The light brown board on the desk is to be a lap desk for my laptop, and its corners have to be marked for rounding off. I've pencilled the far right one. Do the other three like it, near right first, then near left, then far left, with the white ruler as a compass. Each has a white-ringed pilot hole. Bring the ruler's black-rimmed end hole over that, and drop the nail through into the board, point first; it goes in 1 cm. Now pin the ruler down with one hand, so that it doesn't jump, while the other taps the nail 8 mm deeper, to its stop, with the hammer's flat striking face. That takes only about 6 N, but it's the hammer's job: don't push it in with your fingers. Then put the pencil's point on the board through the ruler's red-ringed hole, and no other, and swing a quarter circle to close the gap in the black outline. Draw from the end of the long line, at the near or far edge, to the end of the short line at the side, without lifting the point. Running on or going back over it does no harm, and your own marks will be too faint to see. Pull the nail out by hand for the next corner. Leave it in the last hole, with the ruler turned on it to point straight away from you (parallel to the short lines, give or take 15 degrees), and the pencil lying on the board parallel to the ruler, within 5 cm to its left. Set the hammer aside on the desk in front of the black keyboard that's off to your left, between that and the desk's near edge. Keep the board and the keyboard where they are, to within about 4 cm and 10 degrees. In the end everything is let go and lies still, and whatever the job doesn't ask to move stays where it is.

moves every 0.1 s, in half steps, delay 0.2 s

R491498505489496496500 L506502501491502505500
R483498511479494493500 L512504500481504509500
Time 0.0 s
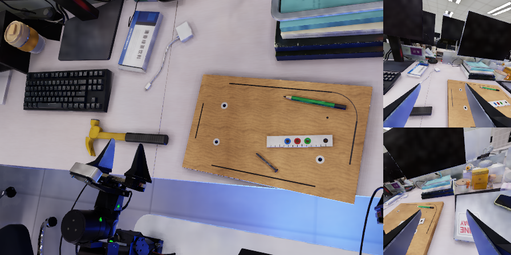C562 R523671274498510599597524500088 L386659289527497596596488473088

R453488527461488485500 L539508502462508520500
R427482543448484479500 L563516505448512530500
R405480558444482476500 L588530505437514538500
R396484562442484476500 L598540506431512540500
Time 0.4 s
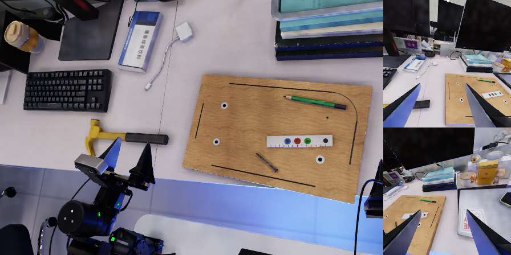C562 R513669278490535593598517504088 L394660289533522592594491468088

R401496557440484476500 L589544503433510538500
R412506547438484475500 L575544501436508536500
R445514526450488479500 L544534498451506525500
R471518508461490485500 L521526495466506517500
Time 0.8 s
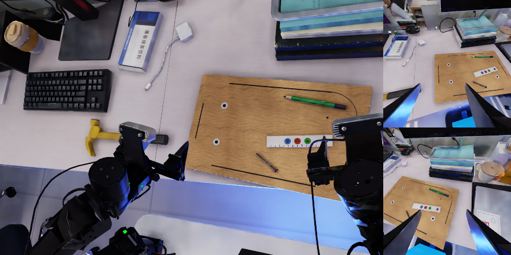C562 R494667290488569572599504513088 L411666290529567568592500460088

R492512497479494493500 L505510493483502509500
R497504494492496497500 L501502496492500503500
R501500496
hold
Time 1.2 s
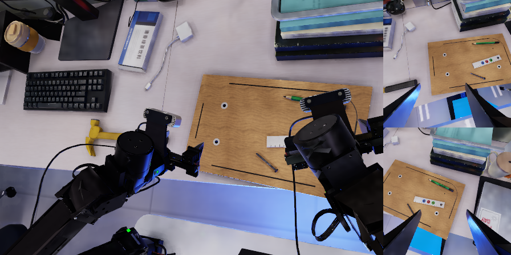C562 R490670291490580559599501517088 L414669289525578557591501458088

hold
R500496500
hold
hold
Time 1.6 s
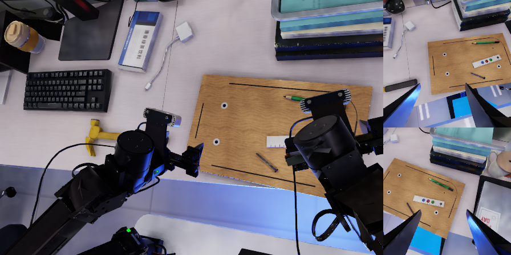C562 R490669291490580559599500517088 L414668289525578557591501459088

hold
hold
R498502500497492494460
R498506500492484489460
R494518501485466478472
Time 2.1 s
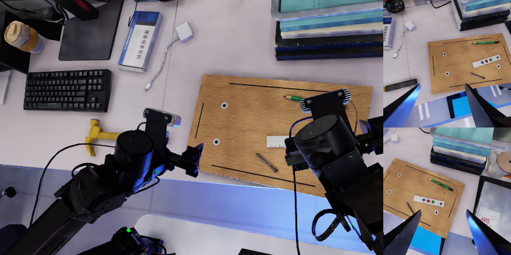C562 R490669291489581558598500519075 L414668289525579556591500459088

R494530501479450467491
R490540499476436463500
R490546499474428461500
R488550500471424466500
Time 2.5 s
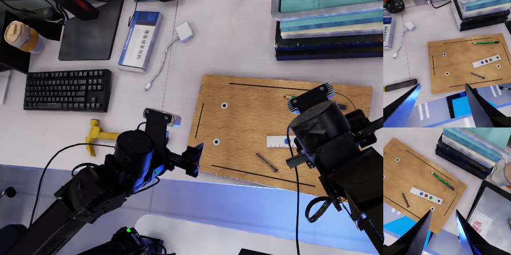C562 R489673292490588546589487545047 L414668289525579556591500459088

R488554498471422470500
R489558496470420476500
R489558496469418480500
R489558496472422486500
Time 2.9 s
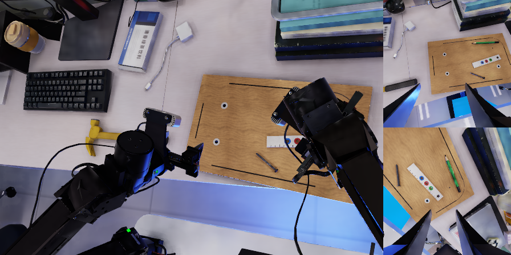C562 R487682293491596525555484582047 L414668289525579556591500459088

R491558493472426490500
R493546493479444495500
R495536493484462498500
R497518490490482501500
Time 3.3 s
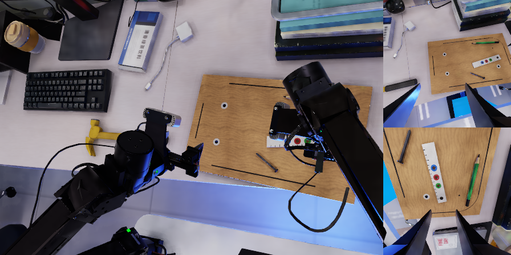C562 R486692294492600505514496599047 L414668289525579556591500459088

R499508492494492501500
R499502492
R499502492
R499504492
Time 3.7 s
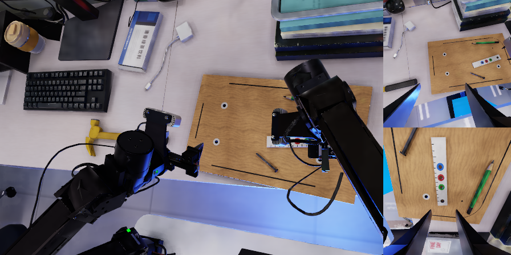C562 R485694294491600502506499600047 L414668289525579556591500459088

R501504492
R499504492
R499504494
R501502496
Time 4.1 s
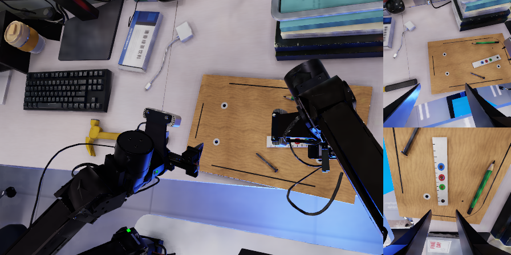C562 R485694294491600501505499600047 L414668289525579556591500459088

hold
hold
hold
hold
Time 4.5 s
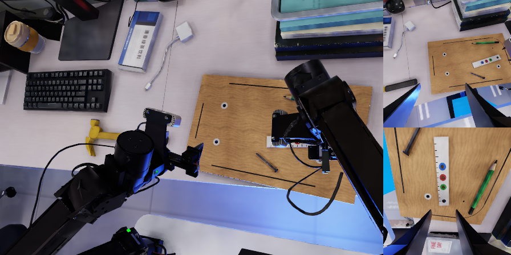C562 R485694293491600500505500600047 L414668289525579556591500459088

R500516500
R500530498
R498544500
R499550504500500502500
R497538507
R497520507
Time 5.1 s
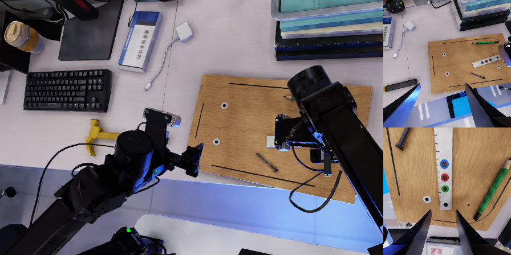C562 R486702292492600499505502600047 L414668289525579556591500459088

R497506507
R497502507
R497502507
R499502506
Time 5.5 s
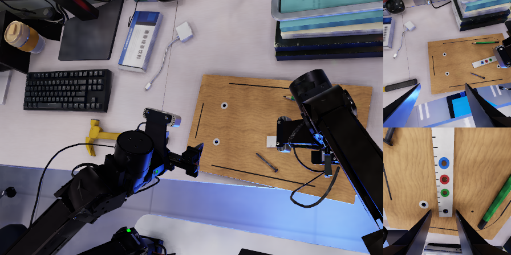C562 R486704292491600498505502600046 L414668289525579556591500459088

R499502506
R497502505
R497502505
R499502506
R499502506502500500465
R497502507502500500465
R500502500500500500479
R502502500500500498487
R502496500500498498487
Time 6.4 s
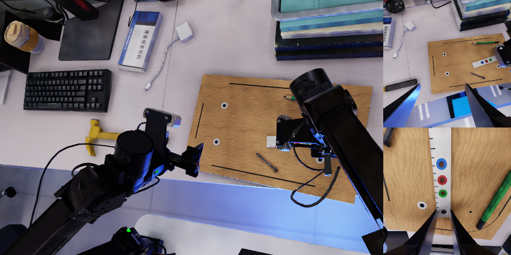C562 R485704293491600499505501600026 L414668289525579557591500459088

R502490500500496498487
R499474494500476498490
R498458488502456498490
R493456483502432498490
R493460479504416497490
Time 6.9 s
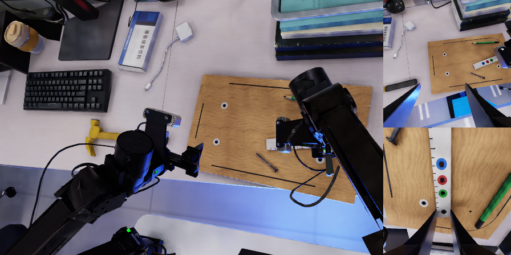C562 R485702292492600497493502600026 L414668289525579557591500459088

R492476475502408498490
R492484475502404498490
R491494477502404498490
R491500477502406500490
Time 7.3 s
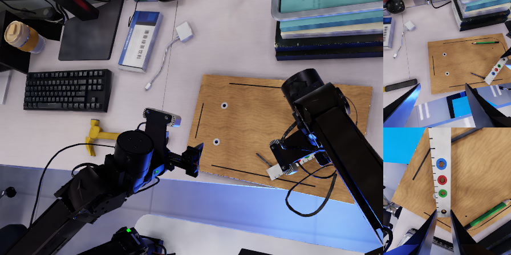C562 R483698288494600494443502582026 L414668289525579557591500459088

R495514481502420500490
R498528484500434500490
R497528492502460500490
R497526496502480498490
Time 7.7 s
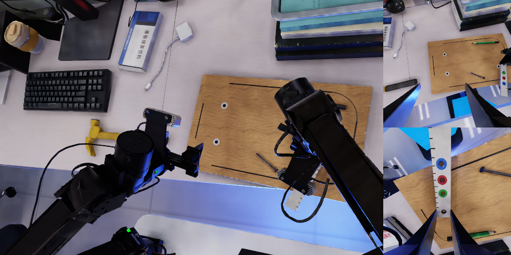C562 R482701285497600491410501544026 L414668289525579557591500459088

R500514500502492498490
R502506502
hold
R504500499
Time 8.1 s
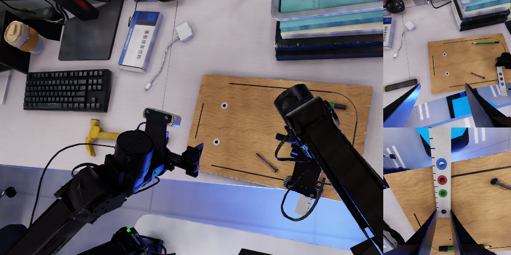C562 R481704285497600492407500536026 L414668289525579557591500459088

R504500497
R504500497
R504500497
R504500499
hold
R502500500500500500517
R502500500500500500517
R502498500500502498513
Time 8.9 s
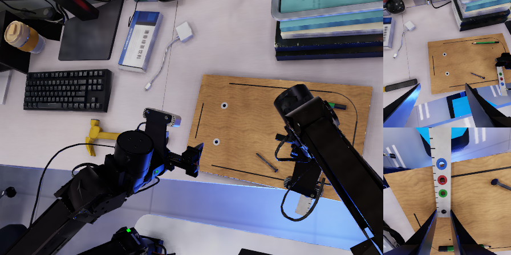C562 R480704285497600492407500536029 L414668289525579557591500459088

R504498497
R499482496500498500500
R492466499503494504500
R476448500513474504500
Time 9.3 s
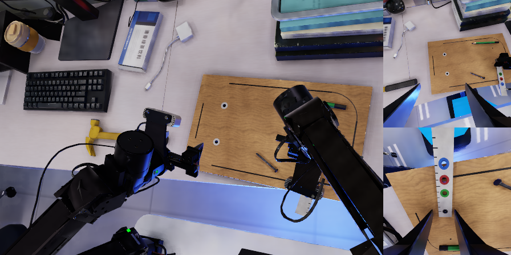C562 R481704284499600491406502535041 L414668289525579557591500459088

R460436500521456505500
R437444497529436506500
R427454497535426507500
R415470496537422507500
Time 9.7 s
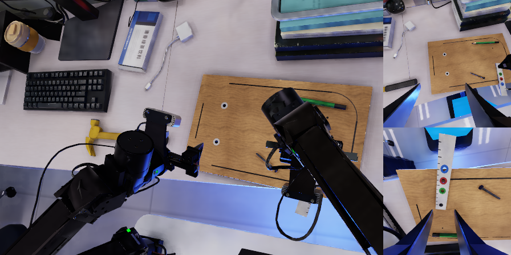C562 R475695284498600501401498512041 L414668289525579557591500459088

R411480499539420506500
R419494502537424507500
R430502502535428507500
R449506508529446508500
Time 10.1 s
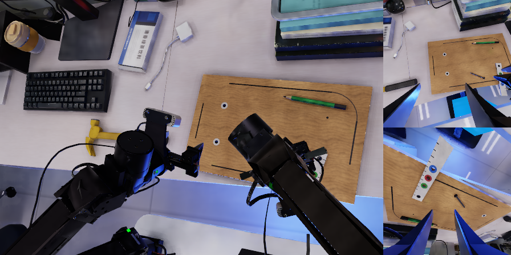C562 R460692281490598519407498463041 L414668289525579557591500459088

R463506509521462507500
R477498509513480506500
R485492506509492505500
R489490506505498505500
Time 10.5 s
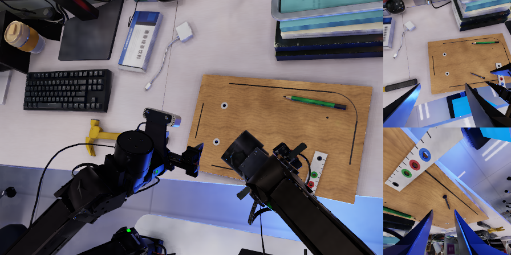C562 R454695281482595526420502440041 L414668289525579557591500459088

R491490505
R491490507
R491490507
R493490505
